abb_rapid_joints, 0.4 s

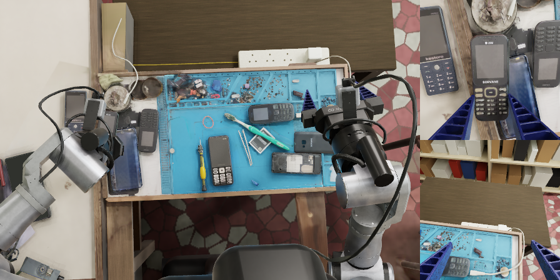R joints -11 -8 -7 -138 -14 88 -93, 438 -227 201, 80 11 -59, 15 -99 2, 103. L joints -31 72 -39 -114 59 71 51, 353 294 66, 24 -4 -97, -15 -99 0, 45. Camera 225 52 1417, 9 -1 -100, -4 -100 0
T_ROB_R: MoveAbsJ [-11.0,-7.7,-7.0,-138.3,-13.9,87.7,-93.5], vmax, fine, tool0;
T_ROB_R: g_MoveTo 103.4;
T_ROB_L: MoveAbsJ [-31.0,72.3,-39.1,-114.5,59.4,71.0,50.6], vmax, fine, tool0;
T_ROB_L: g_MoveTo 44.6;

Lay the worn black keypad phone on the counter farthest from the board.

T_ROB_L: MoveAbsJ [-28.6,76.6,-36.6,-107.1,65.4,65.4,59.1], vmax, fine, tool0;
T_ROB_L: g_MoveTo 0.0;
